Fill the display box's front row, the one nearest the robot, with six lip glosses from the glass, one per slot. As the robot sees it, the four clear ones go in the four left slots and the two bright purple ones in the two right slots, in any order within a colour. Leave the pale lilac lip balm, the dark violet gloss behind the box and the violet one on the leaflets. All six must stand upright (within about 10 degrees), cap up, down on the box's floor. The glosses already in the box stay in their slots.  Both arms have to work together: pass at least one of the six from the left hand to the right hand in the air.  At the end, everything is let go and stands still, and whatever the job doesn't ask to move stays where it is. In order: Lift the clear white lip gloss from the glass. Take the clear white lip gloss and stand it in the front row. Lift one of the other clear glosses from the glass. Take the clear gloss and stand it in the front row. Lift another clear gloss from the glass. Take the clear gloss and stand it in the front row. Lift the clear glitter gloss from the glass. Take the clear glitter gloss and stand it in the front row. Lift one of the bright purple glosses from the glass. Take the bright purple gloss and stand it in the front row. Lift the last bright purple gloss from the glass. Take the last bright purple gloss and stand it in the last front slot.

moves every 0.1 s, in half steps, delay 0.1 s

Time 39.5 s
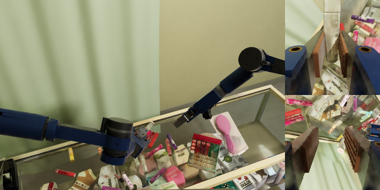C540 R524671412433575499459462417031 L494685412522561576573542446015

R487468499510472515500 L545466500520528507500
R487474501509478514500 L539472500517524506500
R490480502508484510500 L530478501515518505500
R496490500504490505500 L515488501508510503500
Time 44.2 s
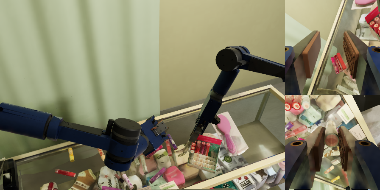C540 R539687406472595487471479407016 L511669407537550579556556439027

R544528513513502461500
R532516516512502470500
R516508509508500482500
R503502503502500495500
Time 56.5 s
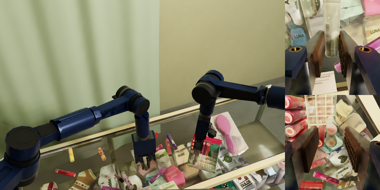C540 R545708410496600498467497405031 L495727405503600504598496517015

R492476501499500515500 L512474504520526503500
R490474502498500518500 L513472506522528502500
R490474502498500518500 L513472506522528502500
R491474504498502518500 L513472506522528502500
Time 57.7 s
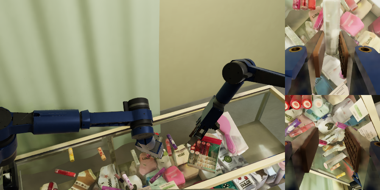C540 R538693411459591494472481406031 L504710408513587547590510458015

R492474501496502519500 L515474505522528502500
R490476502496502519500 L514472503522526502500
R490476502498500518500 L514472503522526502500
R490476502498500518500 L514474503522528502500
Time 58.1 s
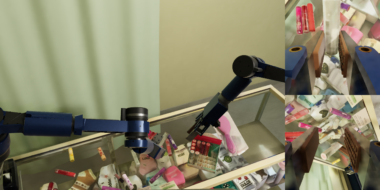C540 R535688411446584492476475406031 L507704410522578558580520443015

R490474502498502518500 L512474504523528504500
R491474504498502518500 L512474504521528505500
R493476503497500516500 L512474504520528503500
R492476501497500516500 L512472504522526502500
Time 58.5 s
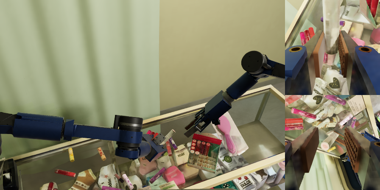C540 R533682411436576491479471407031 L510698410533569565565533432015

R490476502498502518500 L512474504522526502500
R492480501497502516500 L510478505518522502500
R494484502498500511500 L506484504514516503500
R496492501 L503492501507508502500
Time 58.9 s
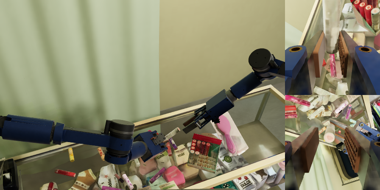C540 R531677411427568490482467407031 L513693411544560567552544427015

hold
hold
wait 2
L506494500
L513490501
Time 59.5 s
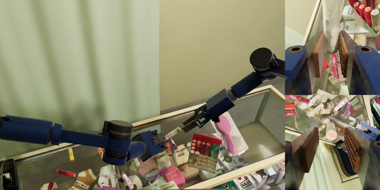C540 R531677411426567490483467407031 L513692411545559567550546427015

L522482502
L529478502
L526480501
L519486499
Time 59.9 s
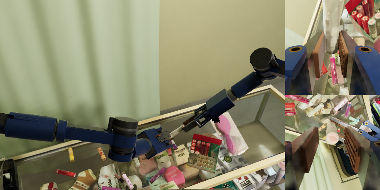C540 R531677411426567490483467407031 L518689411545559567550546426015

L508494499
L503498501
hold
hold
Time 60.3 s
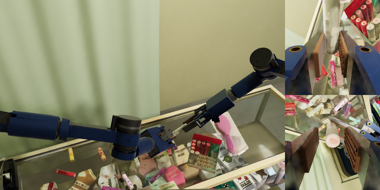C540 R531677411426567490483467407031 L520687411545559567550546426015

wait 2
R500500500500500500479
R500500500500500500479
R500500500500500500486
R500500500500500500495
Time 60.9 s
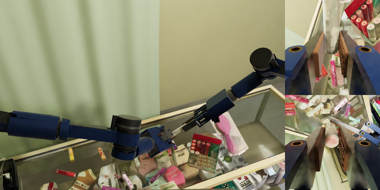C540 R530677411426567490483467407016 L519687411545559567550546426015

R500500500500500500495
R500500500500500500495
R500500500500500500504 L500500500500500500514
L500500500500500500513
L500500500500500500511
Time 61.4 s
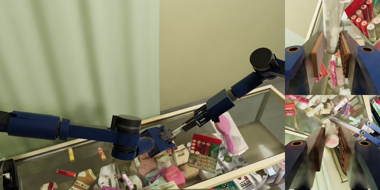C540 R530677411426567490483467407016 L519687411545559567550546427021

hold
hold
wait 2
R518486502 L489486483
R534470504 L479472467
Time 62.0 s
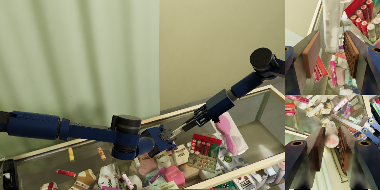C540 R531677411426567490483467407016 L519687411545559567550546426027

R524478506 L486478480
R505494502 L496492495
hold
hold
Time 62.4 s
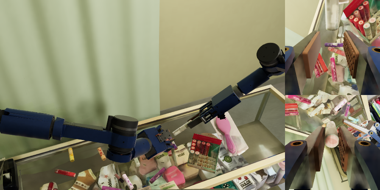C540 R535673412426567490482467407016 L517684407545559567550546426027

hold
R500506496499498496500
R502522482497496486500
R507542467495492474500
R514556458495488464500
R522562462497490454500
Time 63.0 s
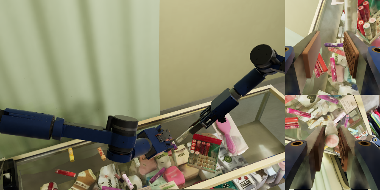C540 R537680408437576486481467408016 L517684407545559567550546426027

R532560471501492446500
R539550485505494445500
R540534500512498446500
R537520514516500453500
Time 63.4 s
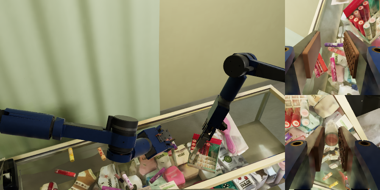C540 R546691403472595485473477407016 L517684407545559567550546426027

R529506519517502461500
R520498518516502470500
R511496513511500483500
R502498506504500494500
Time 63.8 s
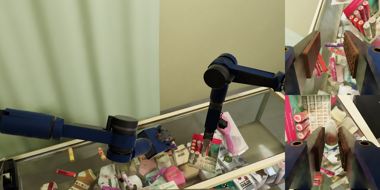C540 R552693407497600496467496406016 L517684407545559567550546426027

hold
hold
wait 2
L496506506498498501500
L484516519494488500500
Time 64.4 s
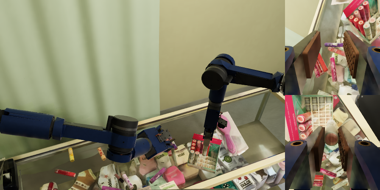C540 R552693407499600497467497406016 L517684407545559567550546426027

L467532536485476499500
L454548547478466498500
L441560552471456496500
L430568548464448496500
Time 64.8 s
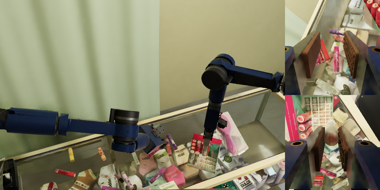C540 R552693407499600497467497406016 L509691416532567567565536433027

L427572538462442495500
L428572523459440492500
L434570508458438490500
L444564498458436490500
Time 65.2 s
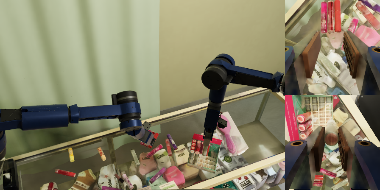C540 R552693407499600497467497406016 L493707422509585553590515460027

L458556484457440488500
L470546477458442486500
L482534475462446484500
L495524474466452485500
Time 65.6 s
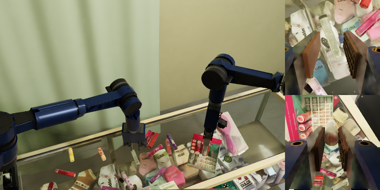C540 R552693407499600497467497406016 L484717419500597525600500502027

L502516478472460487500
L508510482476468488500
L508504486481476490500
L503502492490486495500
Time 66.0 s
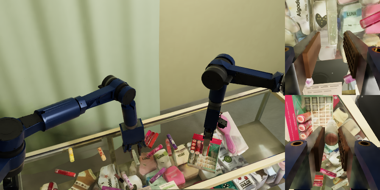C540 R552693407499600497467497406016 L485720414505600505595494530027

hold
hold
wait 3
R500508500 L501504502
R497516499 L501510502
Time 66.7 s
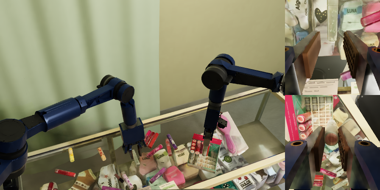C540 R552693407499600497467497406016 L485721414506600503594493534027

R497520499503500501500 L500512500
R497516499 L500508500
R500516500 L500506500
R500518500 L502504499
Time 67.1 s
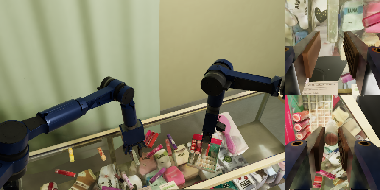C540 R551696407499600498468498405016 L485723414506600502594493534027

R500518500 L502504499
R498518501 L500506500
R498520501 L500506500
R500518500 L500504500
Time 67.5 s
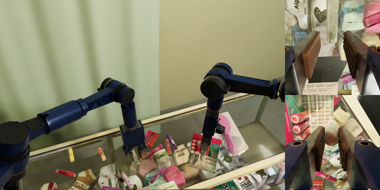C540 R551700407499600499468498405016 L485724414506600502594493535027

R500516500 L500504500
R498514501
R498512501 L500502500
R500510500 L500502500
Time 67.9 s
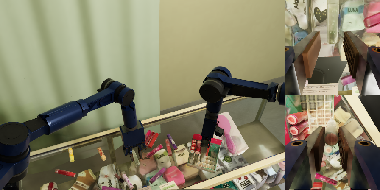C540 R551703407499600499468498405016 L485724414506600502594493535027

R500510500 L500506500
R501510502 L502508499
R499508503 L502506499
R498508501 L500506500
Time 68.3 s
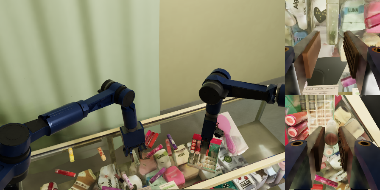C540 R551705407499600499467498406016 L486725414506600502594493534027

R500508500 L500506500
R500506500 L500506500
R500504500
R501504502 L500504500
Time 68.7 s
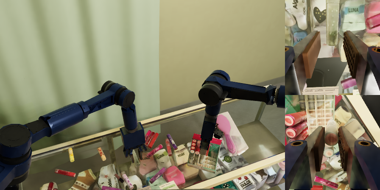C540 R551706408499600498467498406016 L486727414506600502594493534027

R499504503
R498504501 L500504500
R500506500 L500504500
R500506500 L502504499
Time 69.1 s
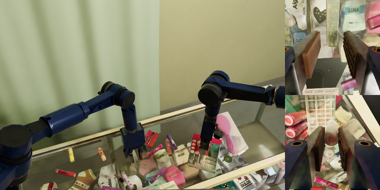C540 R551707408499600499467498406016 L486727414506600502594493534027

R500504500 L500504500
R500504500 L500504500
R498506501 L500504500
R498506501 L500504500
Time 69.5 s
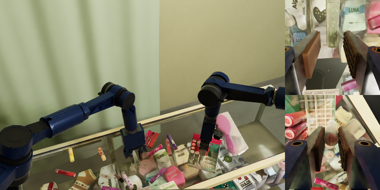C540 R551708408499600499467498406016 L486728414506600502594493534027

R500504500 L500504500
hold
hold
hold
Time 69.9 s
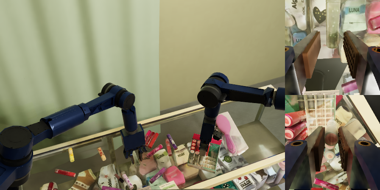C540 R550709408499600498467498406016 L486729414506600502594493534027

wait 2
R501502502 L502502499
R500504504 L500504500
R499504503
R501504502 L500504500
R501504502 L503504501
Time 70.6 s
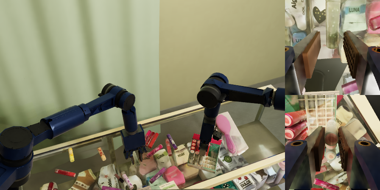C540 R550710408499600498467498406016 L486729414506600502594493534027

hold
R500504500 L500502500
R500504500 L500504500
R500504500
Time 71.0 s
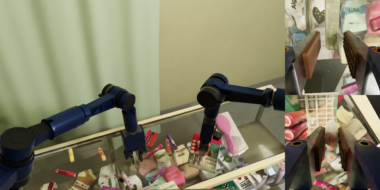C540 R550710409499600498467498406016 L486730414506600502594493534027

R500504500 L500504500
R500504500 L500504500
hold
R500504500 L500502500
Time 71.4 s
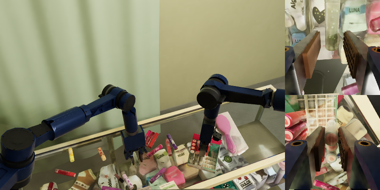C540 R550711409499600498467498406016 L486730414506600502594493534027

R500504500 L500504500
R500504500
R501504502 L500504500
R500504500
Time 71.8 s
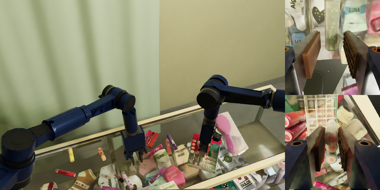C540 R550712409499600498467498406016 L486731414506600502594493534027

hold
R500504500 L500502500
R499504503 L500504500
R500504500
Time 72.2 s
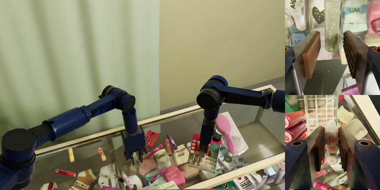C540 R550712409499600499467498406016 L486731414506600502594493534027

R500504500 L500504500
R500504500 L500504500
hold
R500504500 L500502500
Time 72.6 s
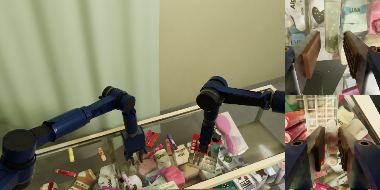C540 R550713409499600499467498406016 L486732414506600502594493534027

R500506500 L500504500
hold
L500504500
R500504500
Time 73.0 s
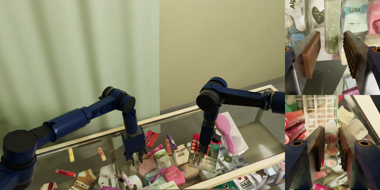C540 R550714409499600498467498405016 L486732414506600502594493534027

hold
R500504500 L501502502
R500504500 L501504502
hold
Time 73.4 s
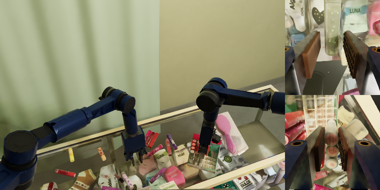C540 R550714409499600498467498406016 L486733414506600502594493534027

R500504500
R500506500 L500502500
hold
hold
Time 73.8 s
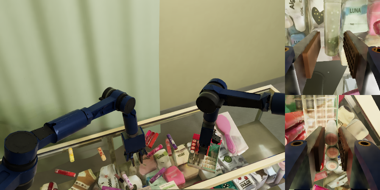C540 R551715409499600498467498406016 L486733414506600502594493534027

hold
L500502500
hold
L500502500
hold
L500502500
L500502500
hold
L500502500
L500500500
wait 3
R500500500500500500517 L500500500500500500482
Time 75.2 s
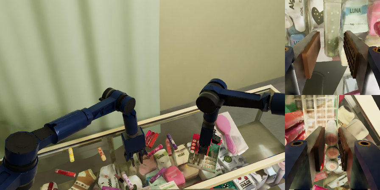C540 R550715409499600498467498406016 L486734414506600502594493534028

R500500500500500500517 L500502500500500500482
R500500500500500500513 L500500500500500500487
hold
L501496504
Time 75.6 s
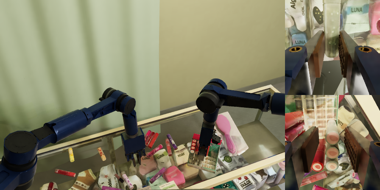C540 R550715409499600498467498406031 L485734414506600502594494534015

L500494500
L500498500500500500505
R500490500 L500492500
R500482500 L500482500
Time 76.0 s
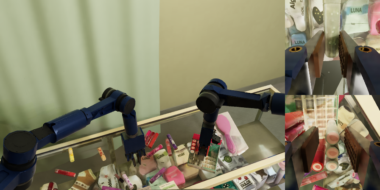C540 R550715409499600499467498406031 L485733414506600502594494534015

R500470500 L499468503
R500460500 L499460503
R497468503500500504500 L504468500507508502500
R491480504499500509500 L511478500512516504500
